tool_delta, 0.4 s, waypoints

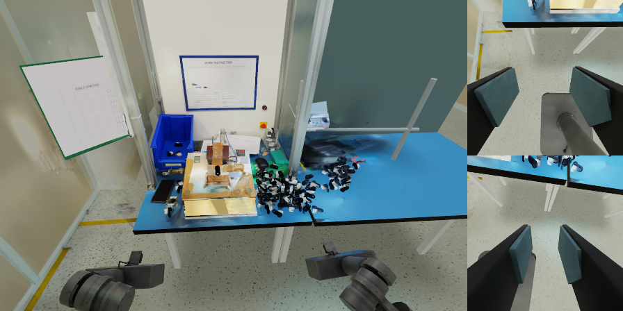R 275 655 363, 2 84 54, 99 -10 11, 29. L -252 626 316, 1 85 52, 100 -3 3, 57. Base. Camera 838, 0 58 81, 100 0 0

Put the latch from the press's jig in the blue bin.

R499428408500482490499 L471619404503470496499 B500500500
